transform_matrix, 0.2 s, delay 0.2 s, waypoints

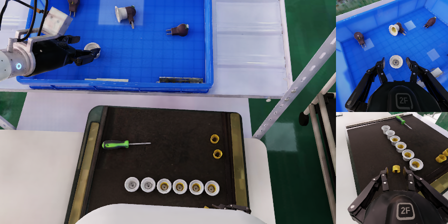R 337 -156 73, 35 71 -61, 90 -43 2, 44. L 738 238 359, 71 -31 -63, -45 -89 -7, 65. Camera 222 -29 1033, 43 3 -90, 7 -100 0
right matrix: 0.253 0.902 0.350 0.337 0.560 -0.431 0.707 -0.156 0.789 0.017 -0.614 0.073; gripper: 0.044
left matrix: 0.538 -0.455 0.709 0.738 -0.336 -0.888 -0.314 0.238 0.773 -0.070 -0.631 0.359; gripper: 0.065

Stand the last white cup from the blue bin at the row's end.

right matrix: 0.262 0.888 0.378 0.340 0.517 -0.460 0.722 -0.157 0.815 0.006 -0.580 0.075; gripper: 0.045
left matrix: 0.537 -0.464 0.704 0.737 -0.342 -0.883 -0.321 0.238 0.771 -0.068 -0.633 0.359
